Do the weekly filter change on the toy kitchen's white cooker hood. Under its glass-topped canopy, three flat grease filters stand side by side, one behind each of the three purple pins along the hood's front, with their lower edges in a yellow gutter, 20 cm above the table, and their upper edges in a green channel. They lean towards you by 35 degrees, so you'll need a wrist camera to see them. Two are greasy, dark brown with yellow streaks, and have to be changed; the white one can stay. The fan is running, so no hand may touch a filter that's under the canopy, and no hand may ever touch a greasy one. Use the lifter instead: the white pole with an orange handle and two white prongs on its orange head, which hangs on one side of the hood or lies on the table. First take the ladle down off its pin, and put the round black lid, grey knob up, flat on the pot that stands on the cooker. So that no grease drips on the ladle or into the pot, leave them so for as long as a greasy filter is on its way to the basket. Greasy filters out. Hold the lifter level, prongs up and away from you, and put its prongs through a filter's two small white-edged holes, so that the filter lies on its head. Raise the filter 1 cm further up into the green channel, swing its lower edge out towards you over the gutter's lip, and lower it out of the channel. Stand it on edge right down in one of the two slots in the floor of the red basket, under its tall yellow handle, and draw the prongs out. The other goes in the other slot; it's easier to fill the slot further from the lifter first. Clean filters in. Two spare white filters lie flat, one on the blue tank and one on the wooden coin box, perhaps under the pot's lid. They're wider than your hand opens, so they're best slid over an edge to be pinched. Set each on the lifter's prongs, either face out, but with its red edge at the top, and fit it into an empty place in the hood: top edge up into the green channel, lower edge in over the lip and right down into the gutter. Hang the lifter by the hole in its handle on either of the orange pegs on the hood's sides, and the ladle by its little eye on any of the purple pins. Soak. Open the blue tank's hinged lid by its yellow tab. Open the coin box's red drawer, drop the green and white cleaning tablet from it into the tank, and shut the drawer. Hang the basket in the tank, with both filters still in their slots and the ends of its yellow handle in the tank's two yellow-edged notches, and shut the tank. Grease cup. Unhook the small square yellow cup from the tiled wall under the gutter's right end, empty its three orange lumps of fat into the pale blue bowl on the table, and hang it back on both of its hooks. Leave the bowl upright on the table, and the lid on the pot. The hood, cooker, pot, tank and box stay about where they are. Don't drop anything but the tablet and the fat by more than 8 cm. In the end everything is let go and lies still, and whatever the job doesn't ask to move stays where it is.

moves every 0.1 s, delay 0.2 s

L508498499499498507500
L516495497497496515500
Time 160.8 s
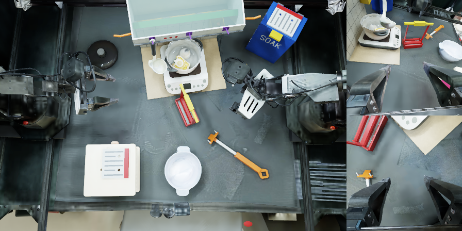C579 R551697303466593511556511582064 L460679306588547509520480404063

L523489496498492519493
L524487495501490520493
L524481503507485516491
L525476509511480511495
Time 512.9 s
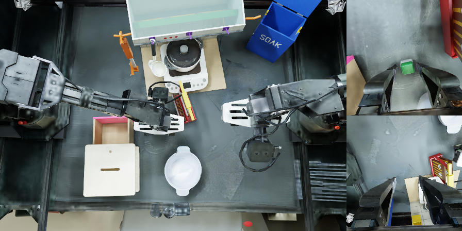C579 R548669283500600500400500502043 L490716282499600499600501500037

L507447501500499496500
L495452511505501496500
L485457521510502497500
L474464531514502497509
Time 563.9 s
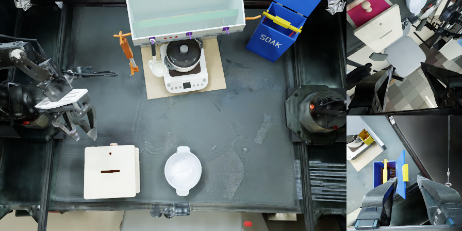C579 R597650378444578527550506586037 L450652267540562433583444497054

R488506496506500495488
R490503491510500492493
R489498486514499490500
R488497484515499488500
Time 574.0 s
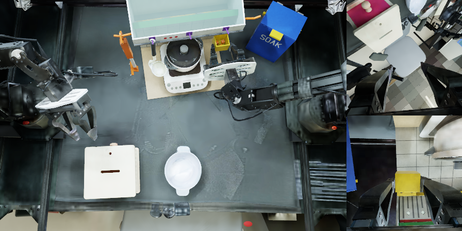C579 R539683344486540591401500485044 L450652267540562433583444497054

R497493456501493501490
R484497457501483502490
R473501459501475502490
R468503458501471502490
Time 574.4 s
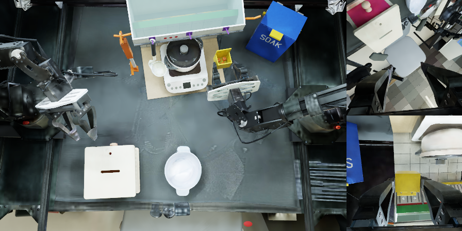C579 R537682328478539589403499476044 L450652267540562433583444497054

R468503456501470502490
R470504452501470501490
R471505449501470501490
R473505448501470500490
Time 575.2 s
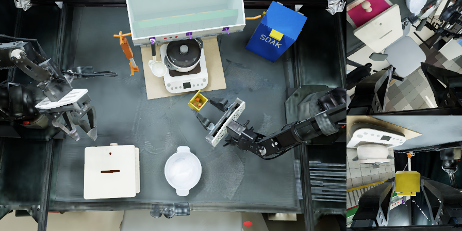C579 R516685295424537553442497419044 L450652267540562433583444497054

R480498440500473502490
R483497439500473501490
R484497439499473501490
R487496438500473501490
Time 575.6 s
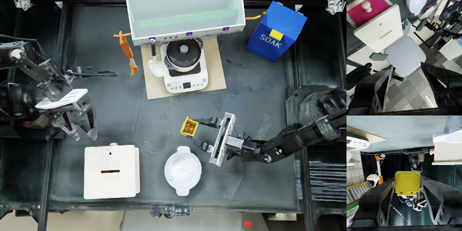C579 R510686275411537526471497404044 L450652267540562433583444497054

R489496438501474501490
R492495438502474500490
R494495438502474500490
R495494449501479501490
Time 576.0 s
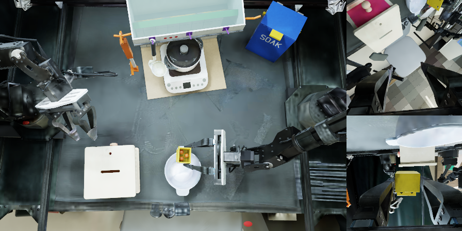C579 R507686254408538497502498400044 L450652267540562433583444497054

R497494458502483501490
R497494475501490501490
R497494487500495501490
R497496497
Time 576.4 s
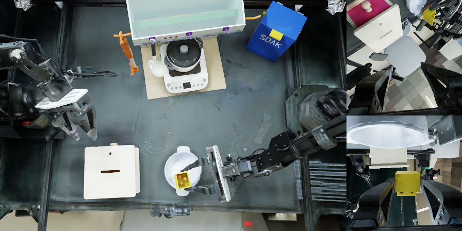C579 R506686240411539479523500403044 L450652267540562433583444497054

R497498502500501501490
R498499504
R497498504
R498498502
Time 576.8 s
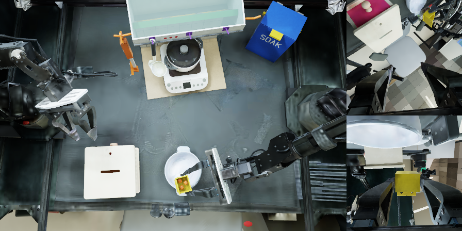C579 R506686239411539478524499403044 L450652267540562433583444497054

R498497502
R498498502
R498497502
R498497502
R498497501
R498498501
R498497501
R498497501
R498497501
R498498502
R498499501
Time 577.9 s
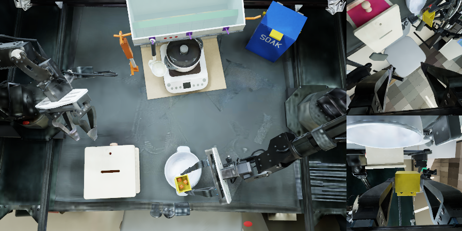C579 R506686239411539478523499403044 L450652267540562433583444497054

R499498501
hold
R499498500
R498498501
R499498500
hold
R499498500
R499499500
R498498501
R499499501
hold
R500510499495501499490
R500521497490503498490
R497514495479508497490
R495503493469511496490
R494495492461514494490
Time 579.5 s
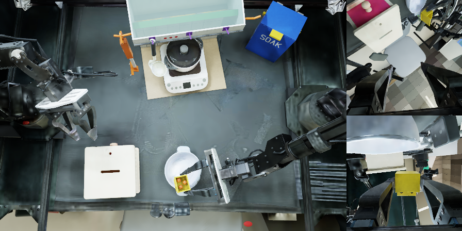C579 R506691239410538478518486403044 L450652267540562433583444497054

R495492492457515494490
R494491496455516493490
R492491501455516493490
R493491502456515493490
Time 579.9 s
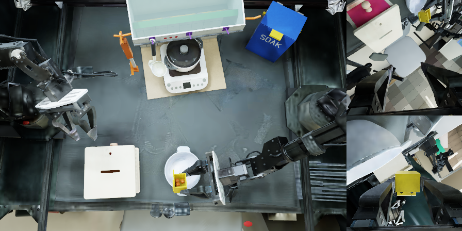C579 R504690238409534477496438422044 L450652267540562433583444497054

R492492503456515494490
R495495506460514494490
R498499508463512493490
R498500509465511493490
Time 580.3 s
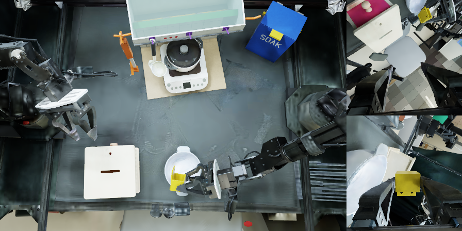C579 R503688239408530476479408468044 L450652267540562433583444497054

R498500510465511494490
R497499510465511494490
R498500510464510494490
R499501510464510493490
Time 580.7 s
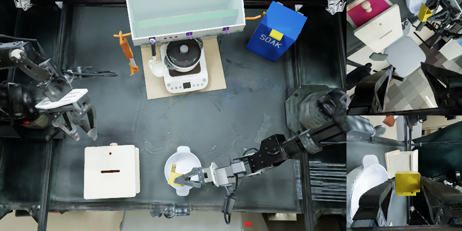C579 R502688241407526476470406514044 L450652267540562433583444497054

R498501511465509493490
R499501511464509494490
R499501511464509494490
R499500510469508495490
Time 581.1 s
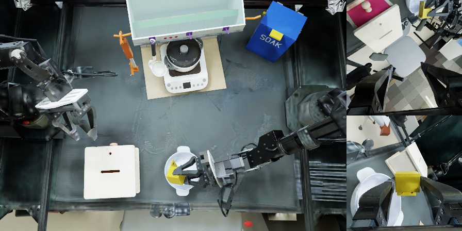C579 R501688244406523475467426558044 L450652267540562433583444497054

R499501508474506495490
R500501505485504497490
R500501504494502499490
R501501501
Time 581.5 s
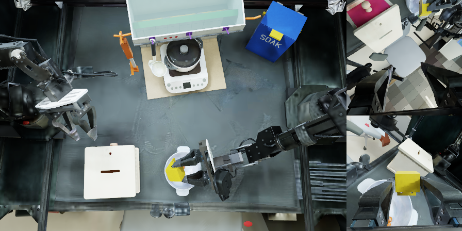C579 R501688247405520475469450581044 L450652267540562433583444497054

R502501499
hold
R502501499
R502500498
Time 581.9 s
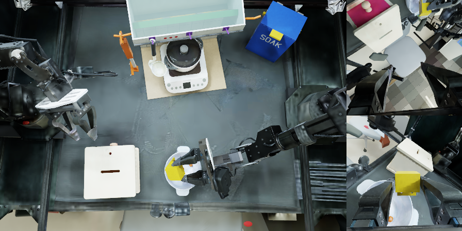C579 R501688247405519476470450581044 L450652267540562433583444497054

R502501498
R501500498
R502501498
hold
hold
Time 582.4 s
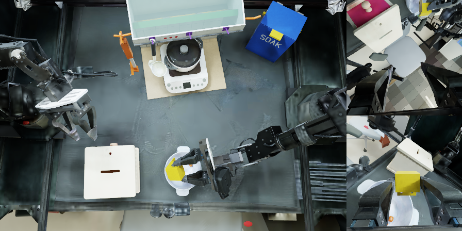C579 R501688247405519476469451581044 L450652267540562433583444497054

R500495495509497502490
R498487490518494505490
R499485486533491508490
R499482484542488510490
R500484483547487511490
R500484484549487511490
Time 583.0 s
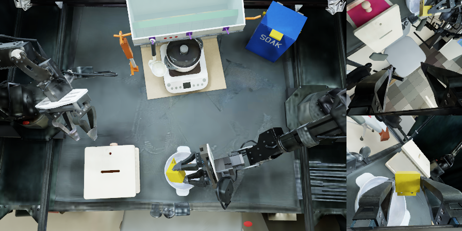C579 R502687243406523474467421551044 L450652267540562433583444497054

R501484486550486511490
R501484488549485511490
R502487489548485511490
R501487490546485511490
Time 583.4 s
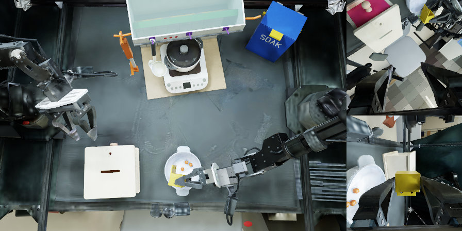C579 R503685239408529475475405483044 L450652267540562433583444497054

R503491501537491508490
R504495512529497505490
R503496537519509503490
R502497557513518502490
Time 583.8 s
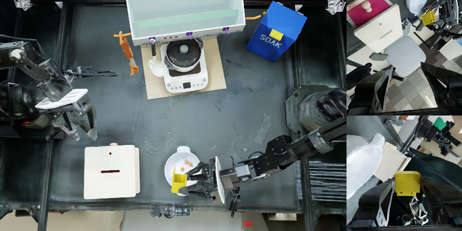C579 R504684240408533479489425434044 L450652267540562433583444497054

R504497568511524501490
R506497573511526500490
R510496573511526499490
R513497572512526498490
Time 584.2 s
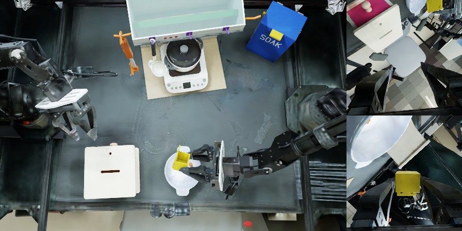C579 R506684260406533507473438427044 L450652267540562433583444497054

R517496571513527496490
R520496570513527494490
R521493567512527493490
R521492566510527492490
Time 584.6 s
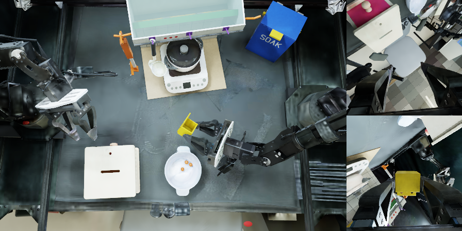C579 R512683284415534541447452430044 L450652267540562433583444497054

R524492565510528490490
R527491563509528489490
R532492561508529487490
R535492560506530486490
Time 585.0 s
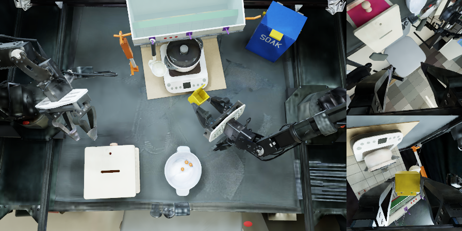C579 R522682307439536571421471446044 L450652267540562433583444497054

R537493556504529484490
R538494554503528483490
R523498551502519489490
R508502549501511494490
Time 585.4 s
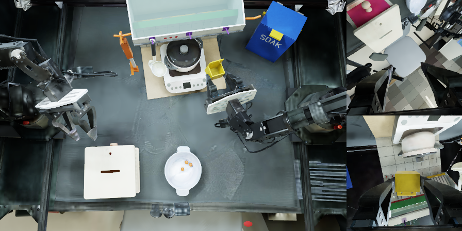C579 R536681327475539589403493476044 L450652267540562433583444497054

R497506546500504498490
R492506544
R491504536
R491502530
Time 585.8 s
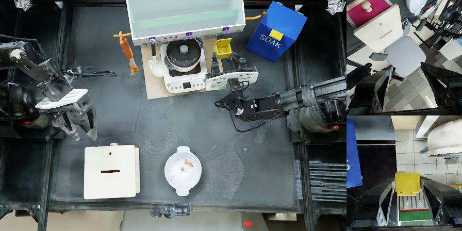C579 R539682344486539591401498486044 L450652267540562433583444497054

R492500525
R492499524
R494499525
R494499525
